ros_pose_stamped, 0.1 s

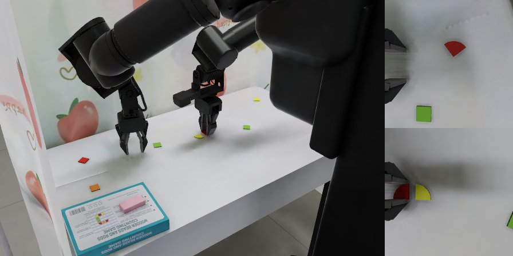R 377 -26 20, 1 0 -100, 100 1 1, 23. L 412 237 27, 0 0 -100, -35 -94 0, 39. Camera -466 644 674, 69 -50 -52, -59 -81 0
right_pose: {position: {x: 0.3773, y: -0.0263, z: 0.0204}, orientation: {x: 0.702, y: 0.712, z: 0.002, w: 0.002}}
right_gripper: {position: 0.0233}
left_pose: {position: {x: 0.4119, y: 0.2367, z: 0.0267}, orientation: {x: 0.984, y: -0.179, z: -0.001, w: 0.001}}
left_gripper: {position: 0.0394}

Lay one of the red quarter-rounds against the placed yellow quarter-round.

right_pose: {position: {x: 0.3769, y: -0.0250, z: 0.0175}, orientation: {x: 0.703, y: 0.711, z: 0.003, w: 0.001}}
right_gripper: {position: 0.0190}
left_pose: {position: {x: 0.4119, y: 0.2369, z: 0.0267}, orientation: {x: 0.984, y: -0.180, z: -0.001, w: 0.000}}
left_gripper: {position: 0.0387}
